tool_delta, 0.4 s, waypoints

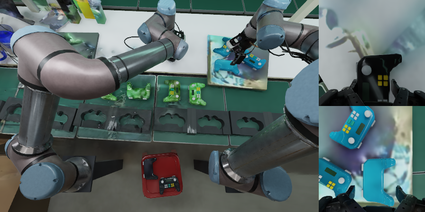R 402 637 508, -4 100 1, -14 0 -99, 88. L 51 709 594, 7 100 4, 53 -7 84, 72. Camera 757, 0 94 33, 100 0 0

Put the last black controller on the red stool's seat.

R500500500500500500499 L499504471498500500459
